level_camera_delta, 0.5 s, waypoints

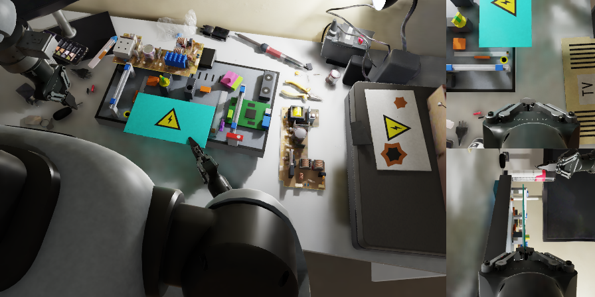R -82 772 355, -51 1 86, 0 -100 1, 3. L -361 715 419, 15 99 -4, -22 0 -98, 0. Camera 865, 0 92 40, 100 0 0

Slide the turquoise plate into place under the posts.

R499513501501501500497 L500500500500500500500
